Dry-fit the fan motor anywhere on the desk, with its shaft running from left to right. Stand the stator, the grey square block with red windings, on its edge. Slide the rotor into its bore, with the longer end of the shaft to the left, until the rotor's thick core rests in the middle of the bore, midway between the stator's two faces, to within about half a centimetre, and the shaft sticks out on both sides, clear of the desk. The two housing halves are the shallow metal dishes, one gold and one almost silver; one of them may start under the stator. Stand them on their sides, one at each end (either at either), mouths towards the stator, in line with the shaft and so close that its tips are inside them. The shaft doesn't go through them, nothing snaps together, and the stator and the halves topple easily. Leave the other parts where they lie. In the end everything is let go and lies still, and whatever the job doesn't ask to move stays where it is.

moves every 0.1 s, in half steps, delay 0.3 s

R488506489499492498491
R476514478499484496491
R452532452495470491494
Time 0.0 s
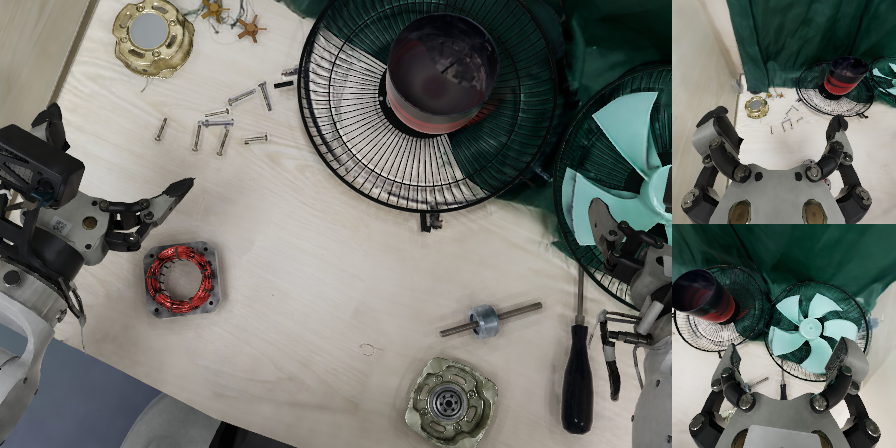C581 R577683284515561578598501480121e556676162 L457675296544528585589501454120e395653173

R433546433494456487500
R422558415492450488500
R422562409490450488500
R423564406490450488500
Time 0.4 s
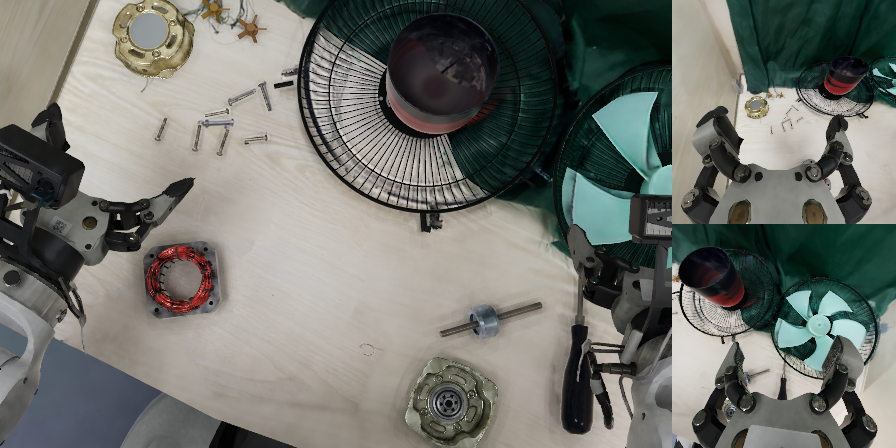C581 R569687278504561579600496498112e558674155 L457675296544528585589501454120e395653173

R425564406491450490500
R424566404490452495500
R423566405487450500500
R424564408483452505500
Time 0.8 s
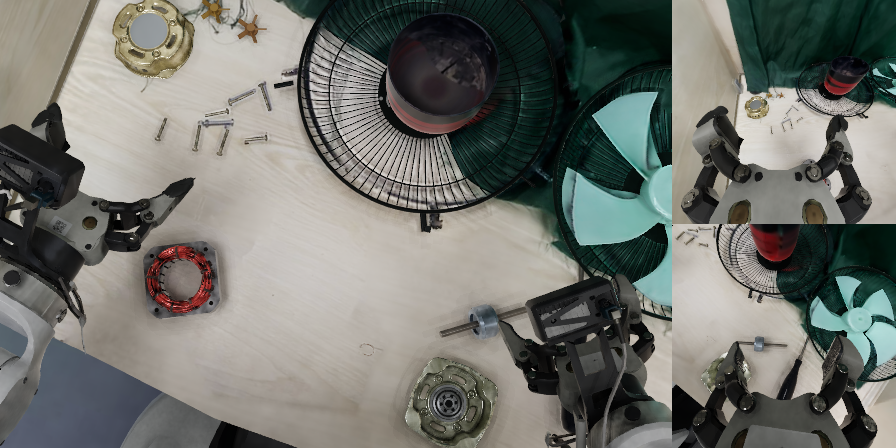C581 R553698261481565573593488534112e564665138 L457675296544528585589501454120e395653173

R430558415483454507500
R448540441487466506500
R469528461490478503500e546482515
R485510486497490503500e537486512
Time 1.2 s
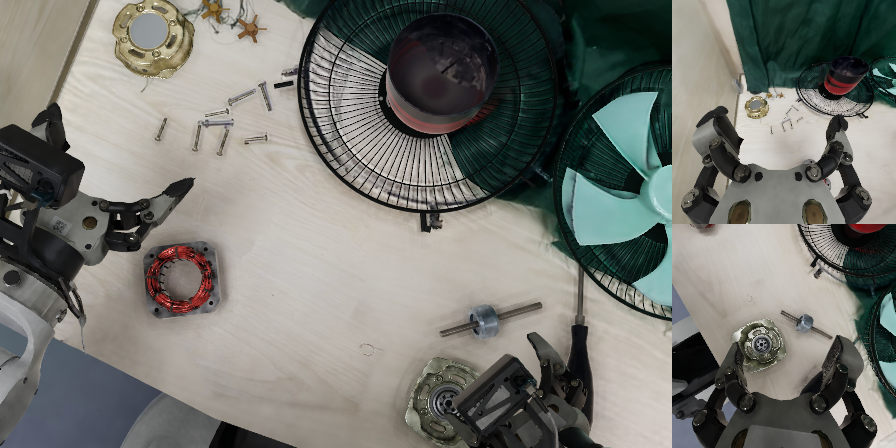C581 R538710243457570557575493565112e571657131 L457675296544528585589501454120e395653173

R496506493
hold
hold
hold
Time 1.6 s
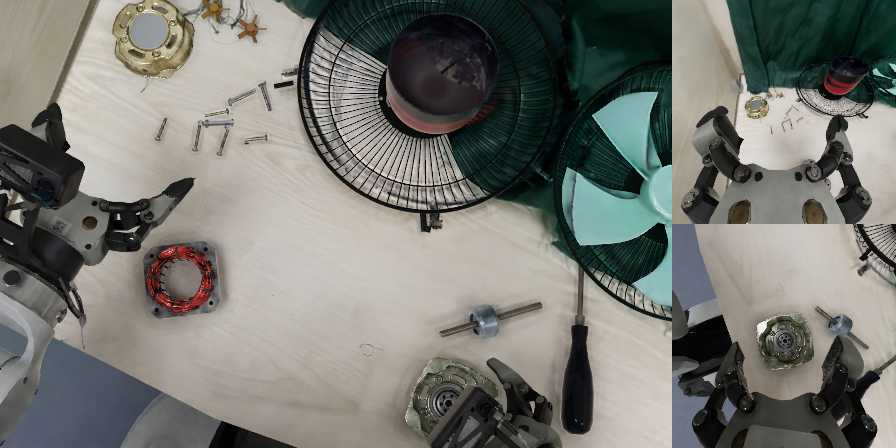C581 R532714236448572547566499575112e577654133 L457675296544528585589501454120e395653173

R500508500
R498516501
R497520503
R495518504500502500500e514498510
R497518503e516496512
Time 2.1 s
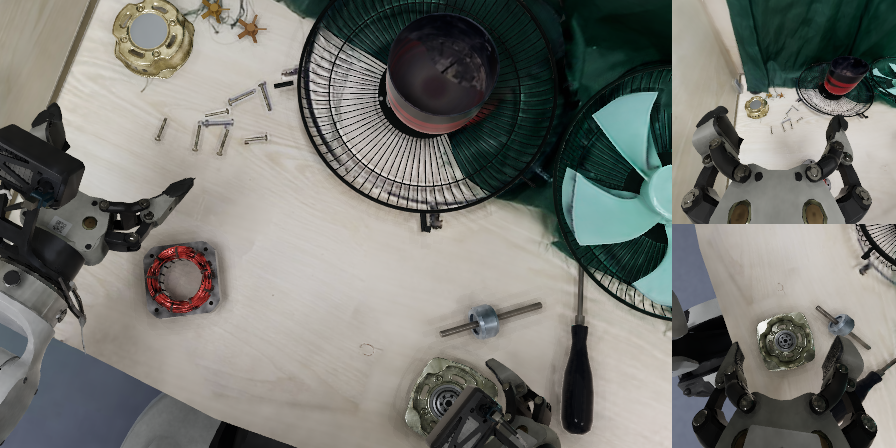C581 R532715236448572547566499575112e577654133 L457675296544528585589501454120e395653173

R498520501
R499518502
R497514503
R497512503500502500500
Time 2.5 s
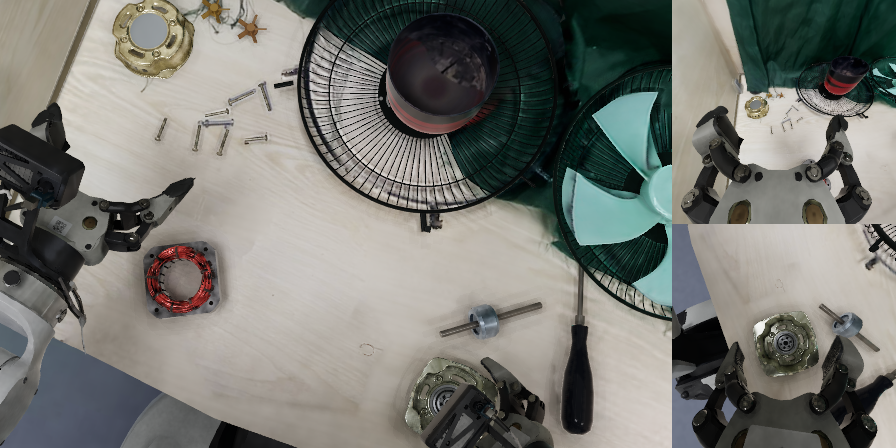C581 R531719236449572547566499575112e579654134 L457675296544528585589501454120e395653173

R497512503
R497512503e506502506
R499508502e509498508
R500504500500500500460
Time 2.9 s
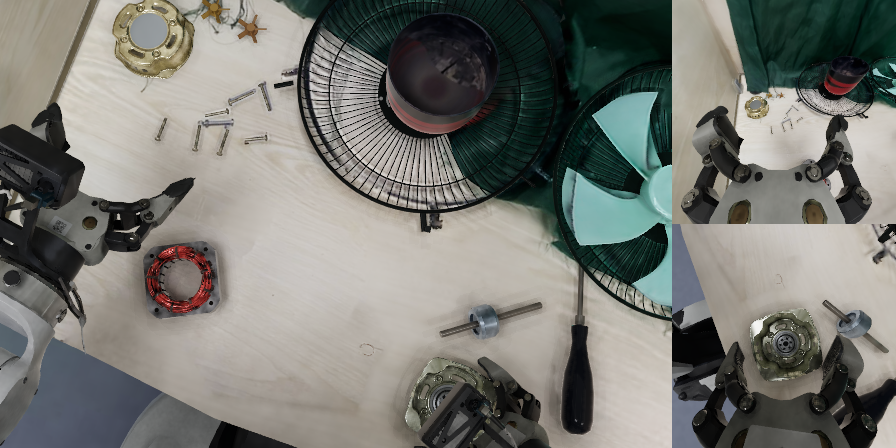C581 R531723237449572547567499574112e578655135 L457675296544528585589501454120e395653173

R501500502500500500460
R501498502500500500460
R500498500500500500460
R500500500500500500460
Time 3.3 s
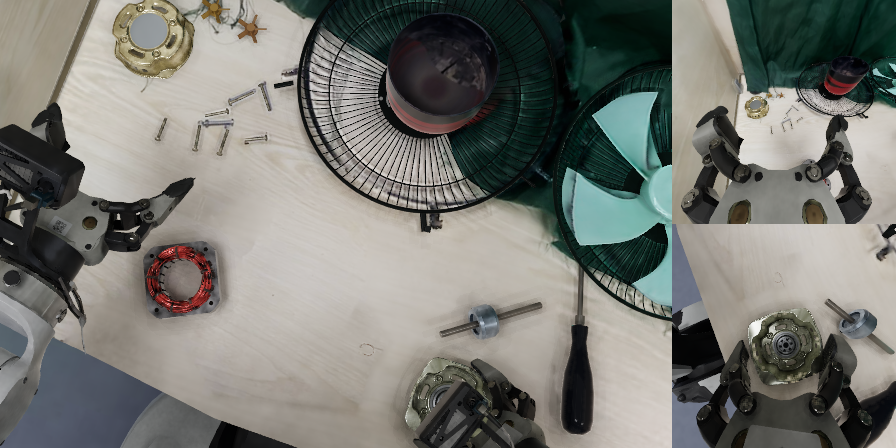C581 R531724237449572547567499574098e579655136 L457675296544528585589501454120e395653173

R498500501500500500460
hold
hold
hold
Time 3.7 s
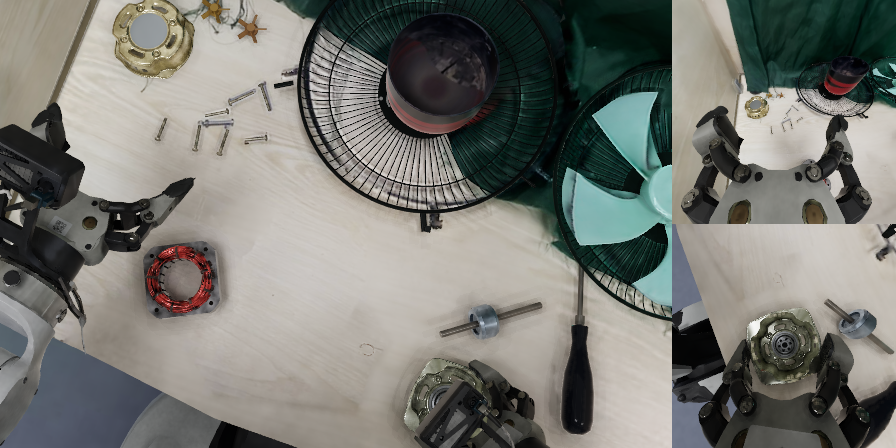C581 R531724237449572547567499574094e579655136 L457675296544528585589501454120e395653173

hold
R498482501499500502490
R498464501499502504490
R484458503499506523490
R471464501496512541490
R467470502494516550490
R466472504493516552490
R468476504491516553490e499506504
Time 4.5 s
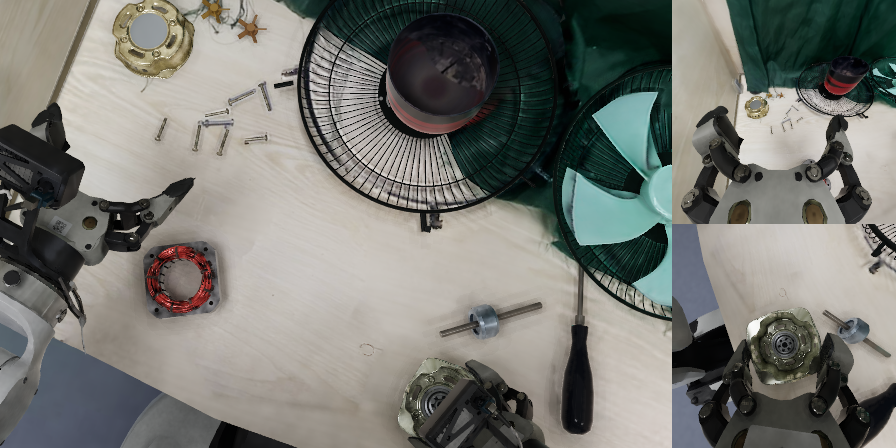C581 R528717237442566548569508572094e579654135 L457675296544528585589501454120e395653173

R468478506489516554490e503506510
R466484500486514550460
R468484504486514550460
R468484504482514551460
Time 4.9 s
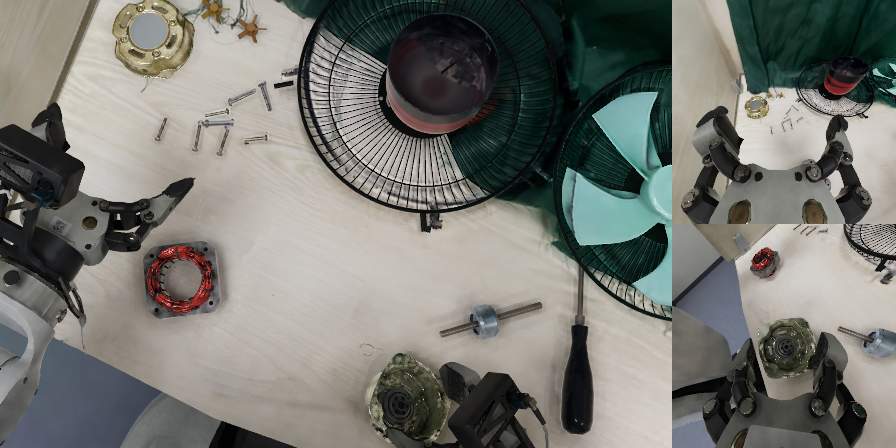C581 R521711238426543552567539563073e576656135 L457675296544528585589501454120e395653173

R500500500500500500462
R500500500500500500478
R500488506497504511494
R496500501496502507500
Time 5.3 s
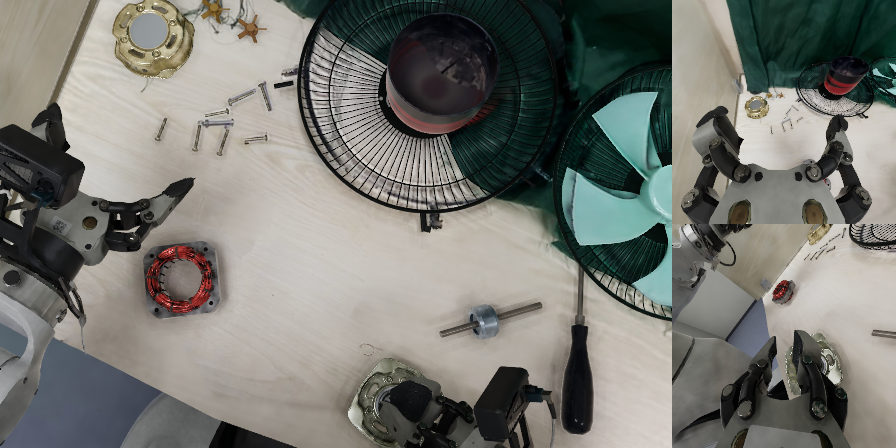C581 R516708238420524555556563553014e574659136 L457675296544528585589501454120e395653173

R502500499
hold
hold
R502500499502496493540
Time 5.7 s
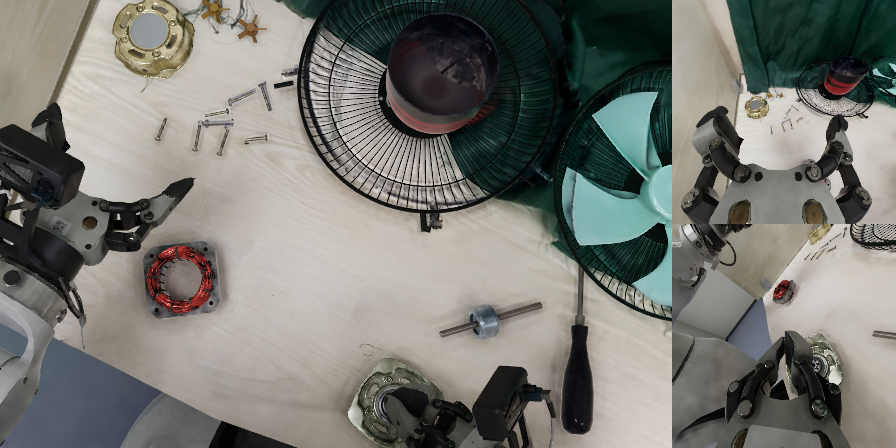C581 R516707239420523556555565552000e574659136 L457675296544528585589501454120e395653173

R503500497502492487540
R506496498506486473540
R508494500510482464540
R507494504510488457540e537474503
R508498506511496453540e528474496
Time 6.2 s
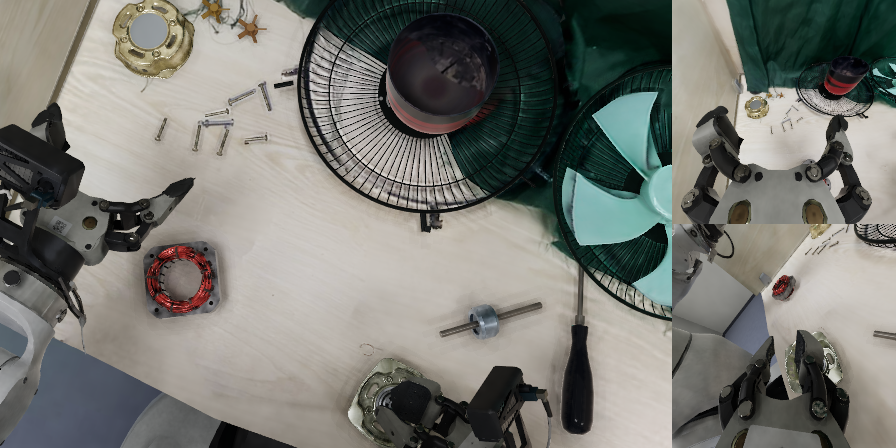C581 R516708238420528553557561555035e576657137 L457675296544528585589501454120e395653173

R501500498511500453540
R499504498509504453528
R500514494506504452514
R496520489507502454500
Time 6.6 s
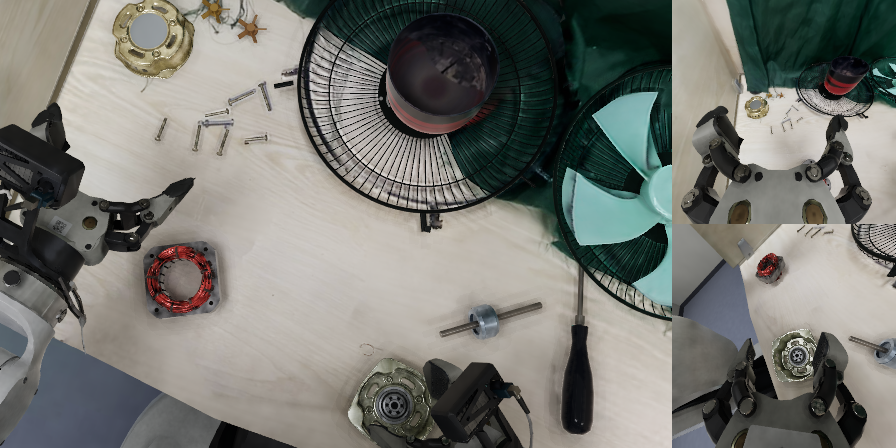C581 R517708239430550551570536562091e581654137 L457675296544528585589501454120e395653173

R493524483504498465500
R492524481501496475500
R495514491500498485500
R493500498
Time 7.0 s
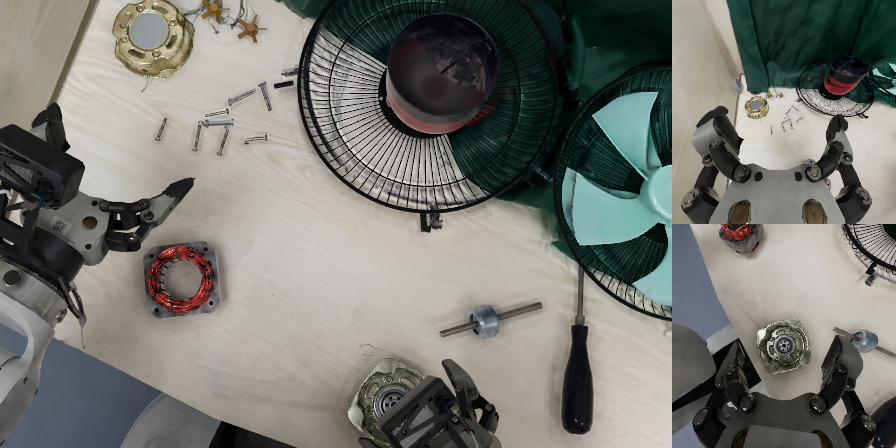C581 R518712238452568555579506561111e579653134 L457675296544528585589501454120e395653173

R499496502
hold
hold
hold
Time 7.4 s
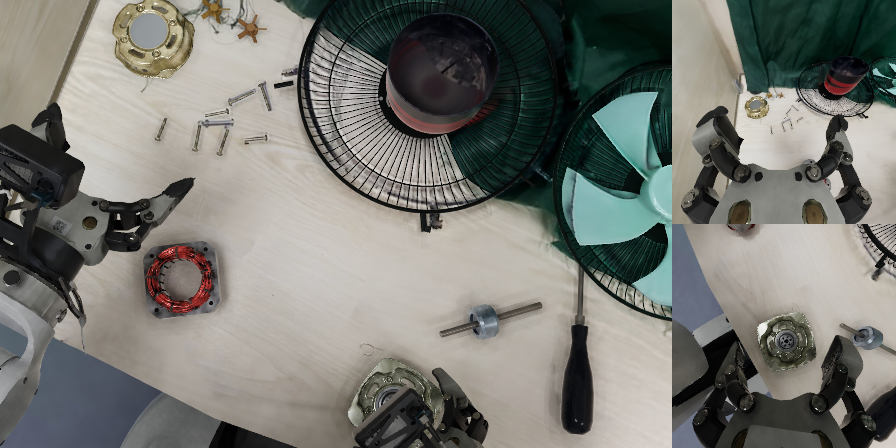C581 R516715236457572554578499562111e578654133 L457675296544528585589501454120e395653173

R501506502
R499516502500498500500
R497522503
R497520503
R497520503
R498520501500498500500
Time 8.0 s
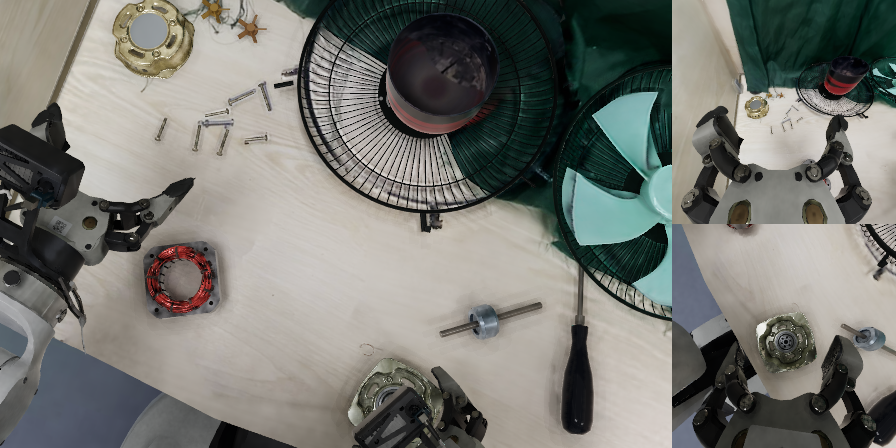C581 R516716236457572554578499563111e578654134 L457675296544528585589501454120e395653173

R498518501
R498516501
R496514501501498502500
R496514501
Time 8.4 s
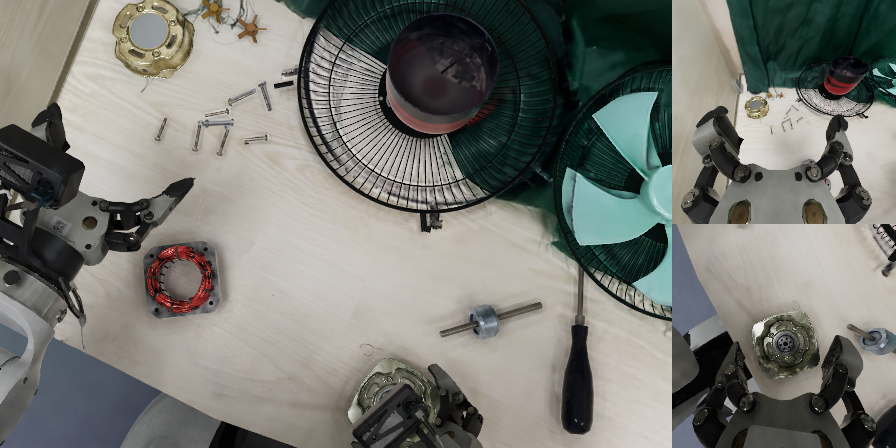C581 R516720237457572554578499563111e577656135 L457675296544528585589501454120e395653173

R499516502
R498510501500498500460
R498504501500498500460
R498500501500500500460
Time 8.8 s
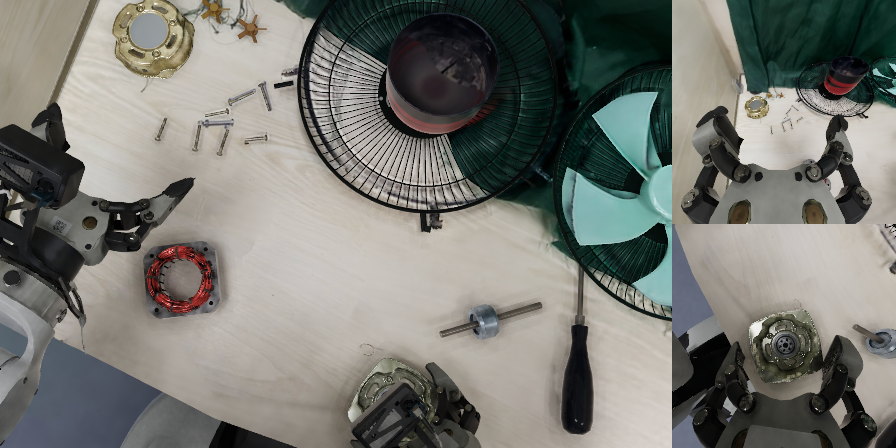C581 R516723237456572554577499564111e576657136 L457675296544528585589501454120e395653173

R500500500500500500460
R500500500500500500460
R500500500500500500460
hold
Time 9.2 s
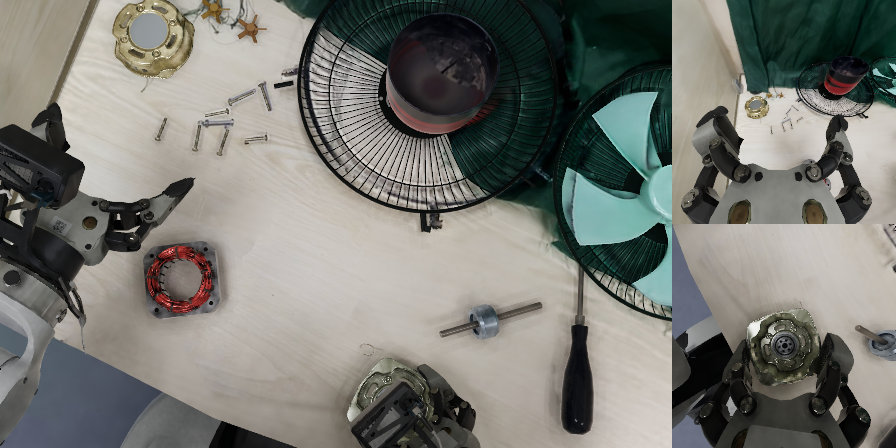C581 R516724237456572554577499564094e576657136 L457675296544528585589501454120e395653173

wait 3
R498482501501500502490
R499464502500500506490
R491456505501502525490
R483460507502504541490
R483468505499506551490
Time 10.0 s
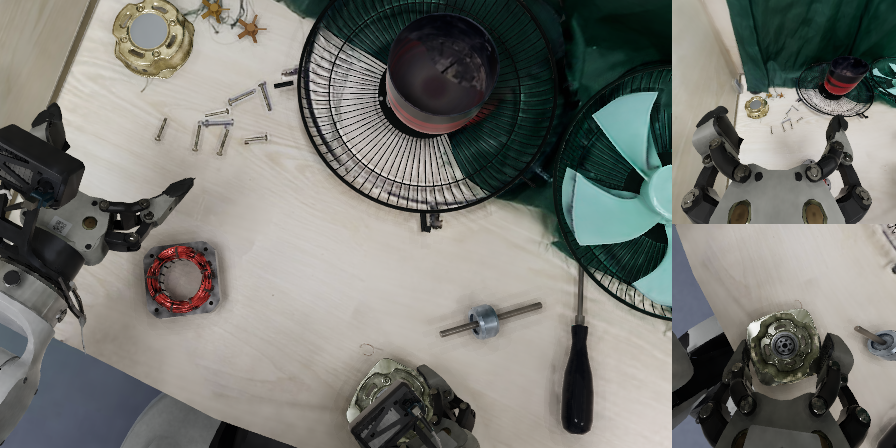C581 R515723237455572554577500564094e576657136 L457675296544528585589501454120e395653173

R483472507499506552490
R485476507497506553490
R484476509494506554490
R485478513491508553490
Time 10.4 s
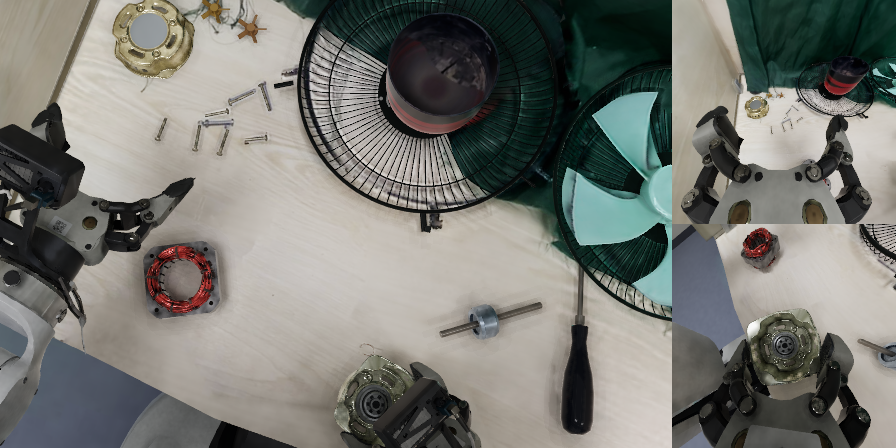C581 R511713238436554555574524563094e577656135 L457675296544528585589501454120e395653173

R483480512491508551490
R481482508487508552490
R484484509484508551490
R484488509480506550490
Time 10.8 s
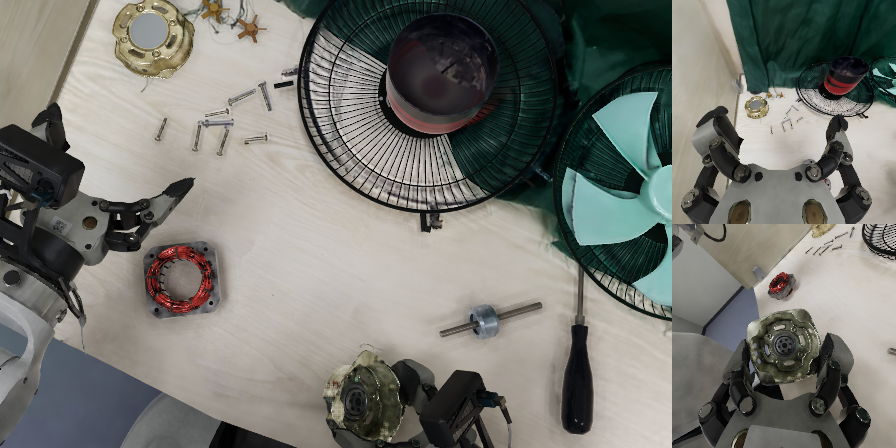C581 R509709239423531556563551559094e576658137 L457675296544528585589501454120e395653173

R483490507477506549490e502516529
R483492507474506546490e508512527
R485494505470504545490
R486496502467504542490
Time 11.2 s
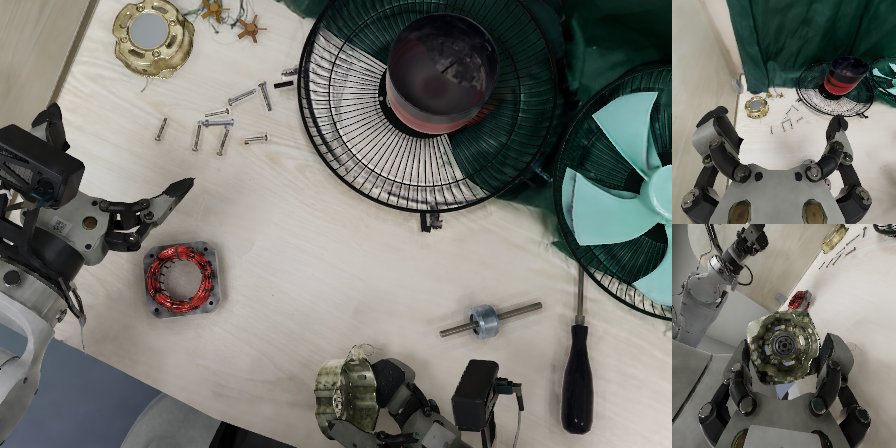C581 R506705241419505559538580546094e572663141 L457675296544528585589501454120e395653173

R487496504466506538490
R484496503462506535490
R486496502459506531490
R486494502459506529490
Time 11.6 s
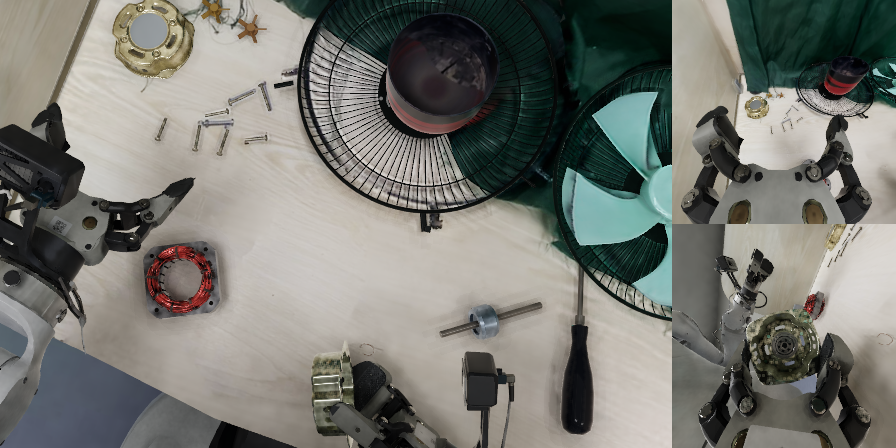C581 R504704242422494562514595528094e573664144 L457675296544528585589501454120e395653173

R485494500456508526490
R485494500453508523490
R487492500450506522490
R487494500450506520490
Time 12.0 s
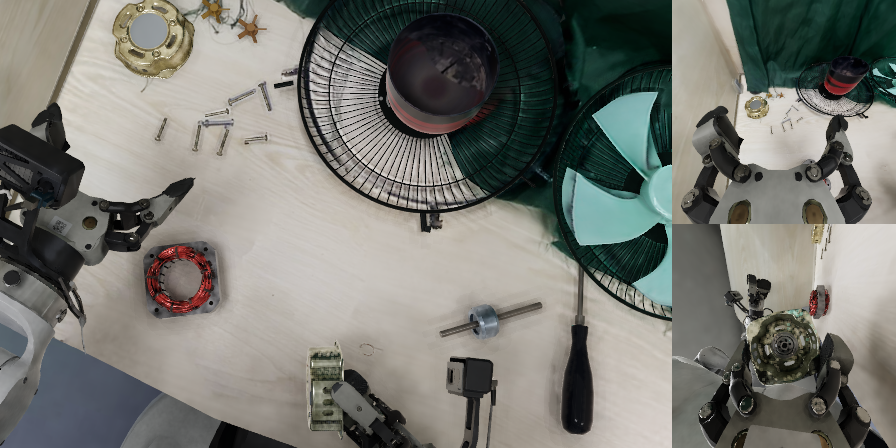C581 R502705244428497569490599494094e574663143 L457675296544528585589501454120e395653173

R486494502448506516490e495488478
R487494504448506514490e490492480
R487490506449506511490
R483494505450504509490
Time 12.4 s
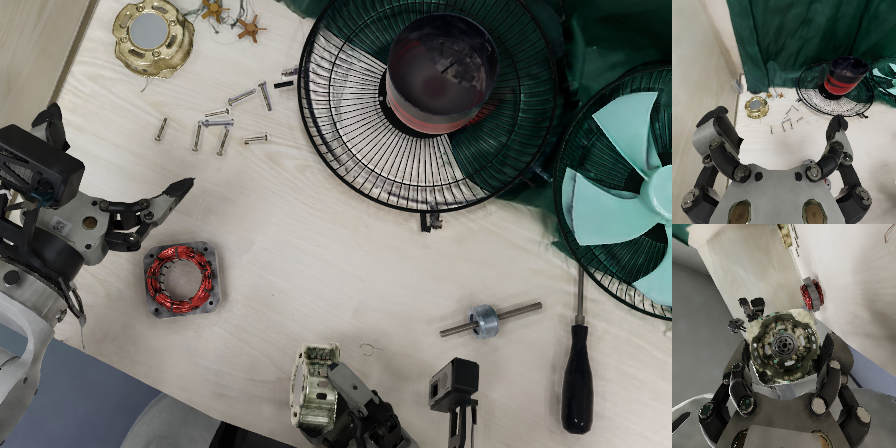C581 R499705244430511571476590463094e576661140 L457675296544528585589501454120e395653173

R481494508450504507490
R480496508449504503490
R480494510450504501490
R475498514449502499490
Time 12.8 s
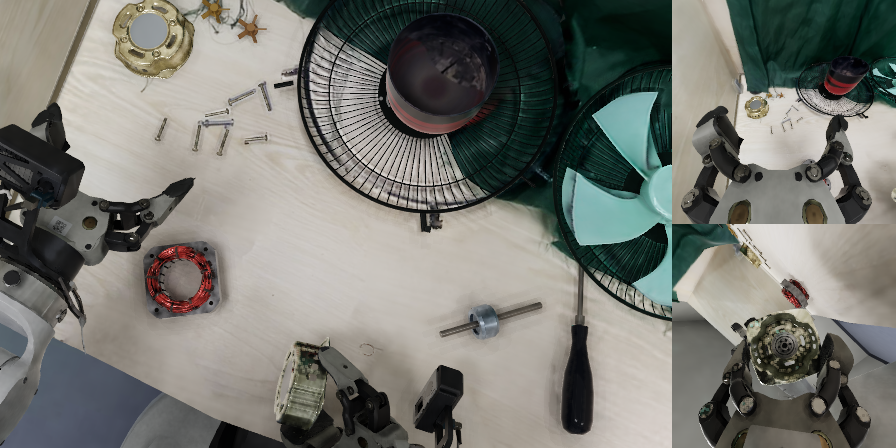C581 R495707244431537562468562428094e572661138 L457675296544528585589501454120e395653173

R472502517449502497490e402556543
R467508523450500494490
R461518524450498492490
R466530525460500493490
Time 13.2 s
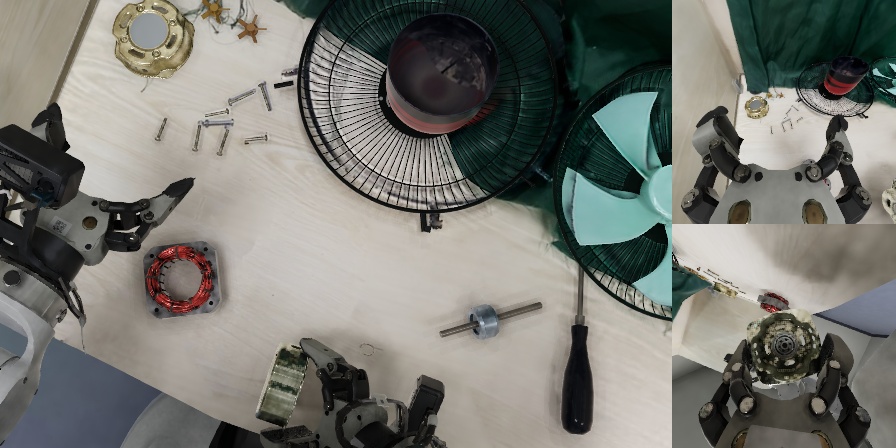C581 R491710243433560543468529410094e561668143 L457675296544528585589501454120e395653173

R469542522469500495490e485522582
R483542514484498496490e537514558
R498540507497496497490
R501522502
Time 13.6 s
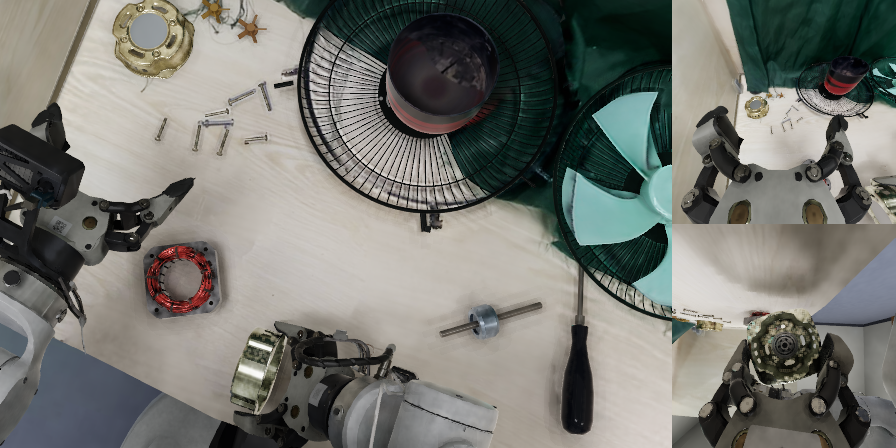C581 R484715246436574520469499405094e541676155 L457675296544528585589501454120e395653173

R499508498e516500504
Re514500504
hold
hold
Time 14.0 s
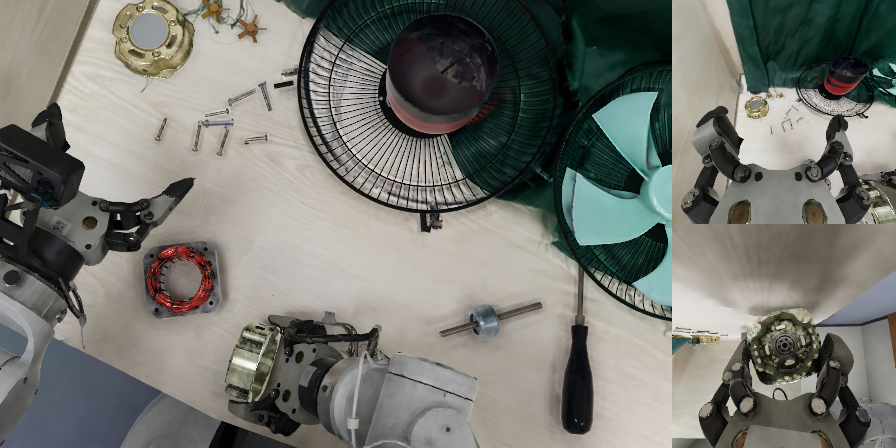C581 R483721247437576516470495405094e545678161 L457675296544528585589501454120e395653173

hold
R498502501
R498506501502500499490
R500508500e540498513
R501510498e551496518
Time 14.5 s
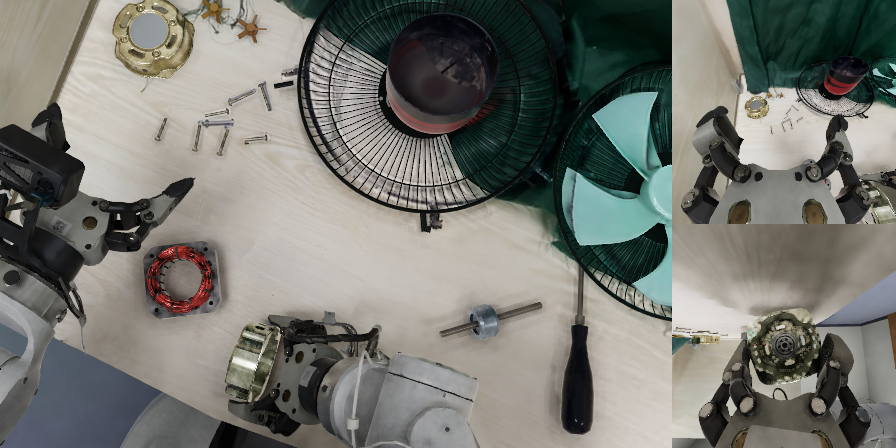C581 R483721248437576516470495405094e547678162 L457675296544528585589501454120e395653173

R504512499
R502510499
R502512499e534496515
R500500500500500500490
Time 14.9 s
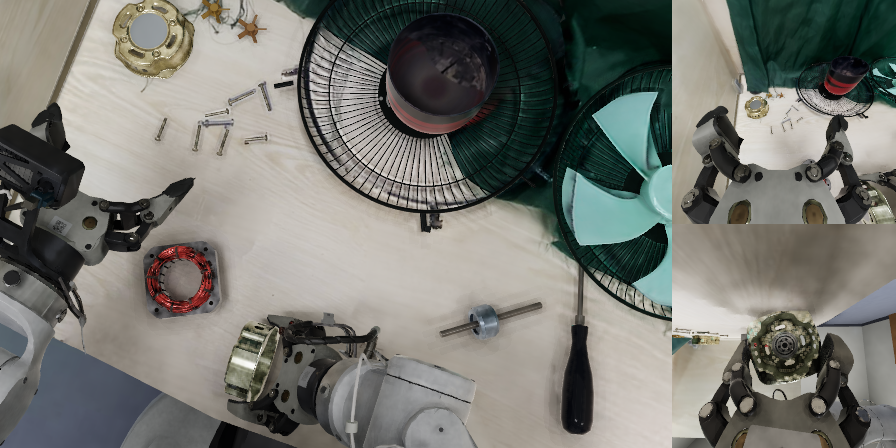C581 R482722248437575517470496405094e553677164 L457675296544528585589501454120e395653173

R500500500500500500490
hold
hold
hold
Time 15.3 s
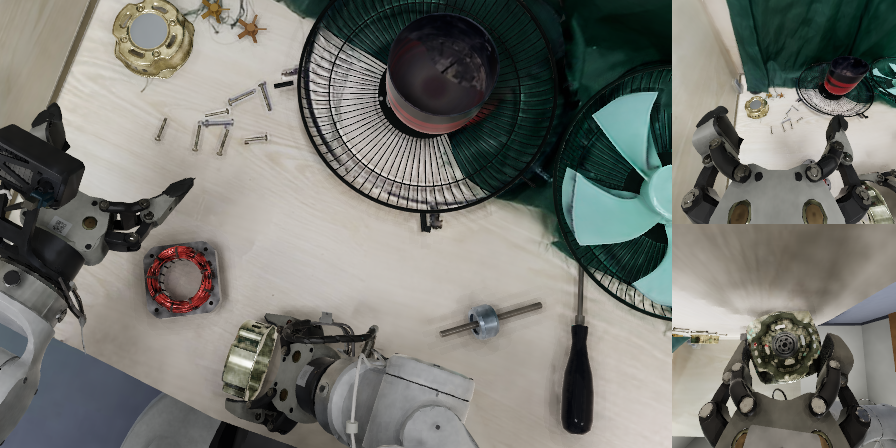C581 R482723248436575517470496405094e556677166 L457675296544528585589501454120e395653173

Re487502491
R499500498500500500522 L486504523498492501500
R500500500500500500522e520496511 L474510544494484500500
R508492500500500500519e534494515 L467508556494480500500
R514484498501498498505 L468506558496480499500
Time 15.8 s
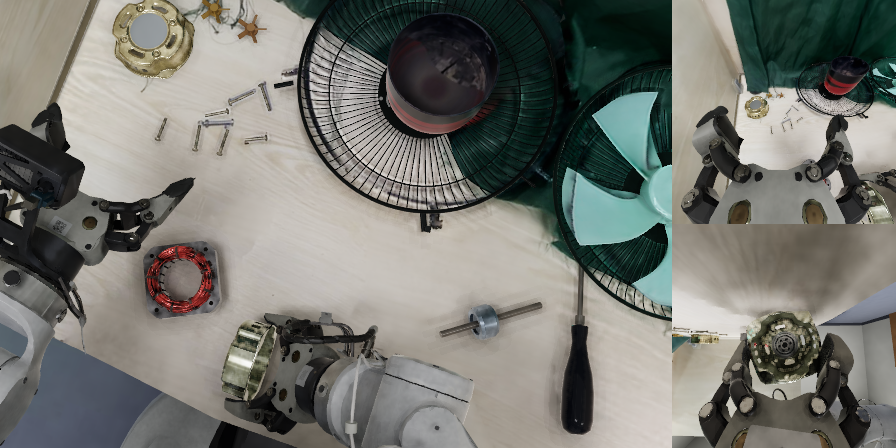C581 R481723248436575517470496405094e556677166 L457675296544528585589501454120e395653173

R518462497500498500500 L482502537498488499500
R520446496497496503500 L494498514
R493446512492484507500e520498559
R461454524487474512500e513498605
